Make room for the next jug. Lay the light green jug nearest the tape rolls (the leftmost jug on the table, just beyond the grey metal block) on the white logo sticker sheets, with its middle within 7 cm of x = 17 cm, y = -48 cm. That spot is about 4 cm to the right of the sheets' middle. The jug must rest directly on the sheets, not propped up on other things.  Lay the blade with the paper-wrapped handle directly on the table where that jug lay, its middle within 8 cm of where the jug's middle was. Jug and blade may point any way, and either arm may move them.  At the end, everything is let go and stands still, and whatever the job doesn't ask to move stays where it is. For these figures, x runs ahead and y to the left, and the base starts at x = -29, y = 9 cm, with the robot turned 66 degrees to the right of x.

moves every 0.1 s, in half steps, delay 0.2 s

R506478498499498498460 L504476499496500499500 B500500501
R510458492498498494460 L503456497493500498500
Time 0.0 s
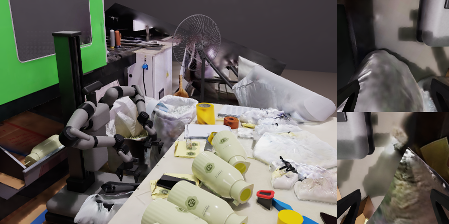C520 R443755656499600499595501468089e377666620 L475753742500600501404500529089e440665811

R515430495499494492460 L513416496488498496500
R519414487499494490472e470430516 L514394491484500495500e451422512
R522404484496494489488e465424522 L517382494483500493500e440414511
R525400481496494487500 L522382495484498490500
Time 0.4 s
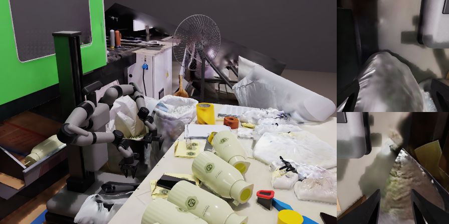C520 R446744657504600501596496473030e374660622 L476739740502600492404504529090e435658813

R525402481496494487500 L525384498484496490500
R520406485498492488500 L520382496482498491500
R523408486498492488500 L515386501482498495500
R526410483498494488500e469454527 L518386505480498496500
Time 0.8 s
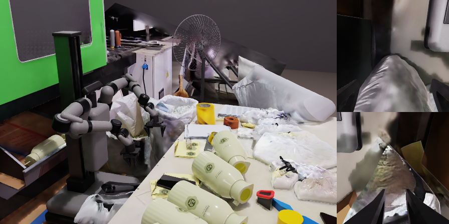C520 R452725655514599499597486479026e368649626 L481716739508598480404513526090e424646815

R534414481498494488500e479460526 L524386509474496498500
R544410473496494487500 L526386515470494499500
R555412474497490484500 L521392533468494500500
R554426474499490485500 L518398549466494501500
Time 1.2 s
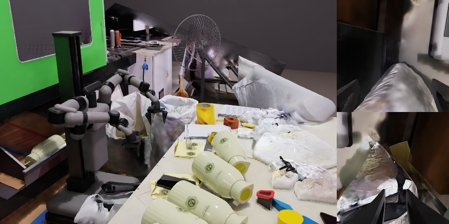C520 R458707651523597498596477484026e363642629 L484693738510592463404519522090e413639816

R549446471498492486500 L512428568475492502500
R545460477498492488500 L505454574485490501500
R543466477498490488500 L497470573490492501500
R529476480499496492500 L497482547494494500500
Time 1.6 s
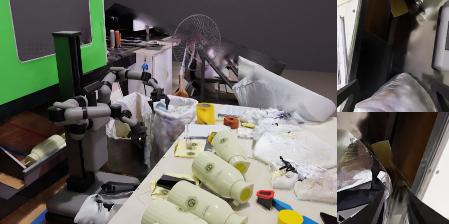C520 R470694647534594500594466493026e364640629 L487677751512584448404523514090e401636817

R530482477499496492500 L493490551494494502500
R541480478499494490500 L490492560492496503500
R553472468498494488500 L493490580491492503500e456512502
R534484480499496492500 L495490556494494500500e472512503
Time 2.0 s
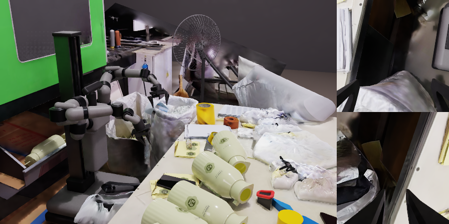C520 R477688643541591501591459498026e367641628 L486674762514582444403523510090e393636818

R534488480499494492500 L495486548495496497500
R543484476499492490500 L492482551495500497500
R555480463498494488500 L492486578494494500500
R534490476500498494500 L495492556494492500500
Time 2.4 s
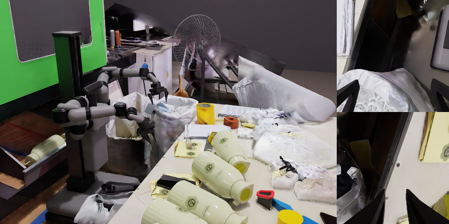C520 R485684640547588502588453503026e371642627 L486672773517580442403525506090e388637818

R525498488501498496500 L491498549492494502500
R523494488500496494500 L490494560490496503500
R529488480499496492500 L492492578490494501500
R517494482 L493496555494494502500
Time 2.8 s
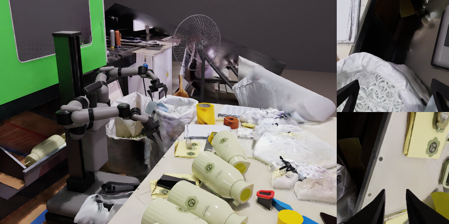C520 R491682638551586504586449506026e375644626 L485669784520576438403526501090e384637817

R507502489 L491500545495496504500
R503502495 L491498545494496502500
R503502495 L493498551492496502500
R502502493 L493502542495496504500
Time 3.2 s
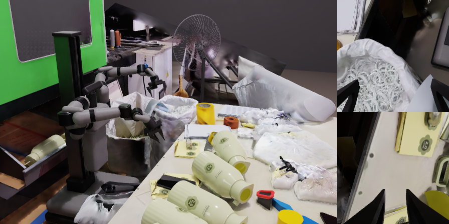C520 R493682637552585504585448507026e376644626 L484667794522574437404526497089e383638817

R499502492 L494504533495498504500
R499502492 L495506523
R499500492 L494506521497498503500
R500500494 L495504516
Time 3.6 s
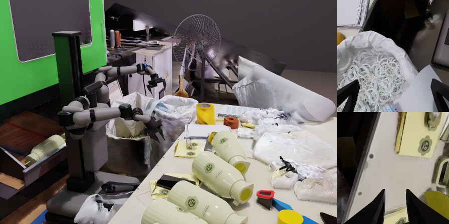C520 R493682637552585504585448507026e376644626 L484666800523573435403526495089e383637817

R500500494 L494504515
R499502492 L494506515496498501500
R499502492 L495506512
R499500492 L495506516
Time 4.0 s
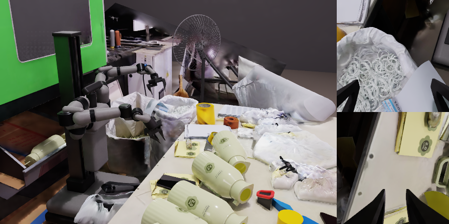C520 R493682637552585504585448507026e376644626 L484665802523572435404526494089e383637817

R499500492 L495504516
R499502492 L495504510
R500500494 L496506506
R500500494 L497506503e503490495
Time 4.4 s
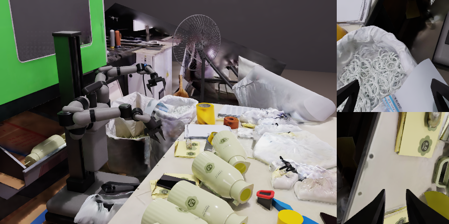C520 R493682637552585504585448507026e376644626 L483665804524572434404526493089e383637817

R501500491 L497506503e503490495
R499502492 L497504503
R499500492 L497504497
R499500492 L497502499
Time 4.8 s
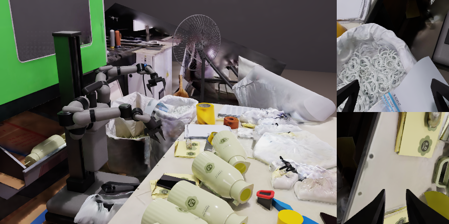C520 R493682637552585504585448507026e376644626 L483666805524572434403525492089e383636816

R499500492
R499500492
R499500492
R500502494
R501502496
hold
B505500501
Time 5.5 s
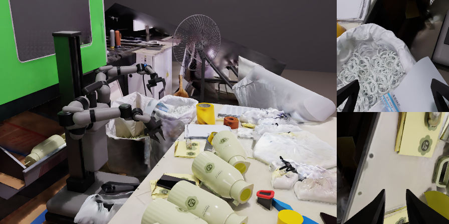C520 R493682636552585504585448507026e377644626 L483666805524571434403525492089e384636816

B510500501
B514500500
B518500500
B519500500
B519500500
B519500500
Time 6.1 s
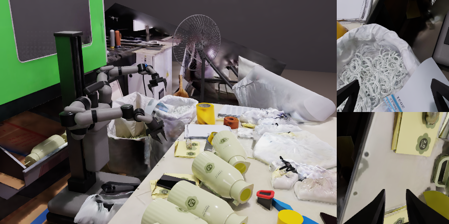C520 R496682635552585504585448506026e380645625 L487666804524571434403525492089e387636815

B519500500
B519500500
B519500500
B519500500
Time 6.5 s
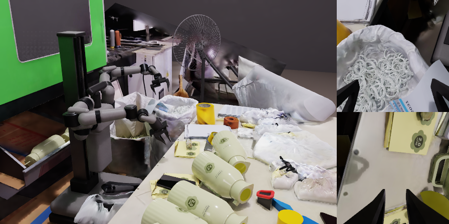C520 R502682634552585504585448506026e385645623 L492666803524571434403525492089e392636813

B519500500
B519500500
B519500500
B520500500
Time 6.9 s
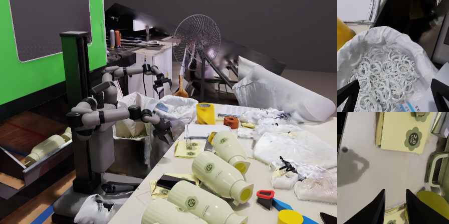C520 R506682632552585504585448506026e390645622 L496666801523571434403525492089e397636812

B520500500
B520500500
B519500500
B519500500
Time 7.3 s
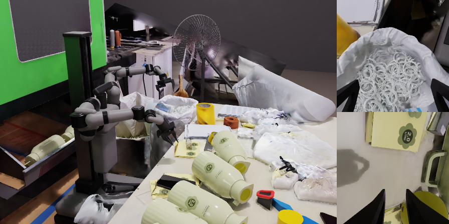C520 R511682631552585504585448506026e394645620 L501666800523571434403525492089e401636810

B519500500
B519500500
B519500500
B519500500
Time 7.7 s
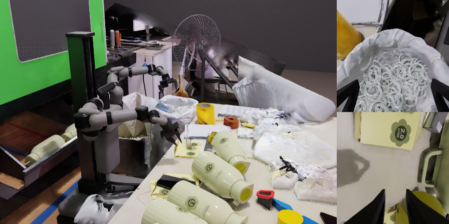C520 R515682629552585504585448506026e398645619 L505666798523571434403525492089e405636809

B519500500
B519500500
B519500500
B519500500
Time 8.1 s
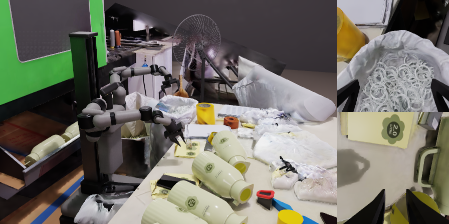C520 R520682628552585504585448506026e403645617 L510666797523571434403525492089e410636807

B519500500
B519500500
B519500500
B519500500
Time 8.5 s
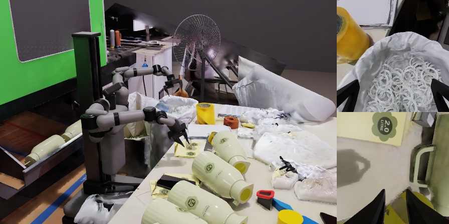C520 R525682626552585504585448506026e408645615 L515666795523571434403525492089e415636806

B519500500
B520500500
B520500500
B520500500
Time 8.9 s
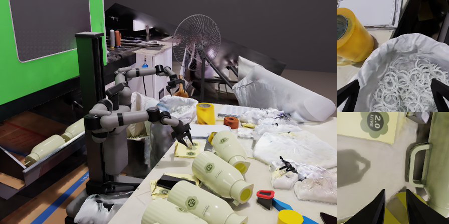C520 R529682625552585504585448506026e412645614 L519666794523571434403525492089e419636804

B519500500
B519500500
B519500500
B519500500
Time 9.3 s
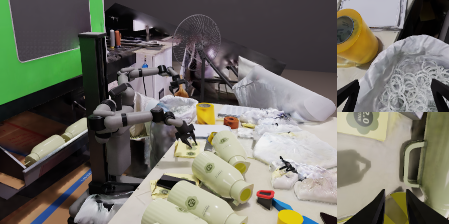C520 R534682623552585504585448506026e418645612 L524666792523571434403525492089e425636803

B519500500
B519500500
B519500500
B514500500
